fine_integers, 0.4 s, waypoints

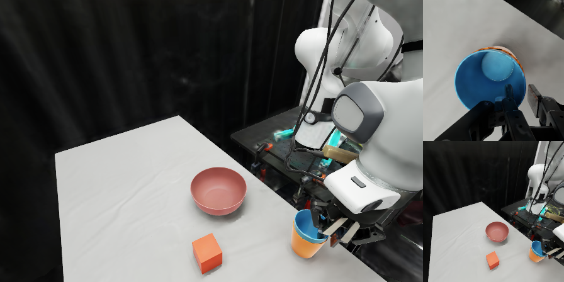R 356 287 90, 7 -11 -99, -55 82 -13, 24. Camera 698 369 528, -43 -70 -56, -84 54 -3
35644,28728,9012,-9010,29627,-1927,2369

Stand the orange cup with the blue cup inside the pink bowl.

35725,28856,8506,-9007,29630,-1919,0
